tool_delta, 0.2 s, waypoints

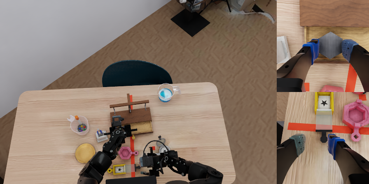R 5 1227 192, -70 71 -8, -10 1 100, 37. L -107 1258 395, -7 88 47, 99 0 14, 38. Camera 1299, -1 90 44, 100 1 0

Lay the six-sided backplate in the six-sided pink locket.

R507508497503503516499 L495500484487508493495
